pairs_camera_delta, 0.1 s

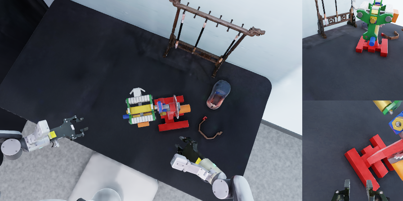R 120 172 902, -48 -43 77, 44 -87 -21, 29. L -283 100 918, 80 -28 54, 45 86 -22, 37. Camera 1029, 0 -24 -97

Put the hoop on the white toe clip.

R: position x=+42 y=-7 z=+12 rotation rx=-8.5 ry=+9.9 rz=-8.7 grip=-1 | L: position x=+0 y=+0 z=+0 rotation rx=-0.1 ry=+0.1 rz=+0.0 grip=+2
